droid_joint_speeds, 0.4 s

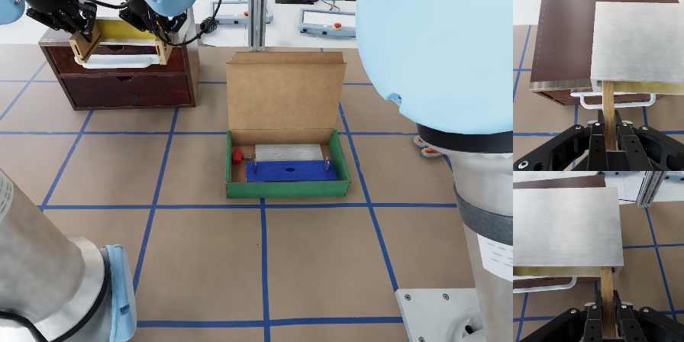R joints 133 -54 66 -125 -112 40, 588 212 252, 50 -1 -86, -3 -100 0, 15. L joints -71 -88 -116 -37 80 17, 587 386 252, 50 -1 -87, -2 -100 0, 15. Camera -78 32 577, 65 -3 -76, -2 -100 2

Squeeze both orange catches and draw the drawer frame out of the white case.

[0.00, 0.00, 0.00, 0.00, 0.00, 0.00, 1.00, 0.00, 0.01, 0.00, 0.00, 0.00, 0.00, 1.00]
